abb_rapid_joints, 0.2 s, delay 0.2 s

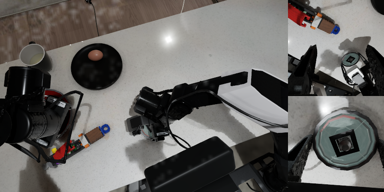R joints 48 117 -82 29 -6 -33, 286 -25 32, 6 24 -97, 98 -22 0, 88. L joints -29 105 -123 79 12 -70, 360 199 221, 21 -8 -97, 67 -71 21, 66. Camera 186 51 718, 29 -13 -95, -41 -91 0
T_ROB_R: MoveAbsJ [48.2,117.5,-82.0,28.7,-5.8,-32.9], vmax, fine, tool0;
T_ROB_R: g_MoveTo 87.6;
T_ROB_L: MoveAbsJ [-29.2,104.8,-123.3,79.2,12.2,-70.0], vmax, fine, tool0;
T_ROB_L: g_MoveTo 65.9;

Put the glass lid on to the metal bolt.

T_ROB_R: MoveAbsJ [47.8,118.4,-80.7,26.6,-5.5,-33.3], vmax, fine, tool0;
T_ROB_R: g_MoveTo 46.3;
T_ROB_L: g_MoveTo 66.4;
